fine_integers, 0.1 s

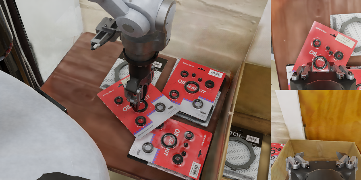R 417 -441 323, 76 32 -57, 39 -92 0, 90. L 354 32 63, 0 0 -100, 98 22 0, 39. Camera -19 -247 731, 48 37 -80, 62 -79 0
41650,-44096,32292,-25740,-5240,-13470,8980,35358,3194,6257,19621,24486,-13,3930

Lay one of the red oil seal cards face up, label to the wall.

41650,-44096,32292,-25740,-5240,-13470,8980,35929,6109,6153,21059,23243,-62,0
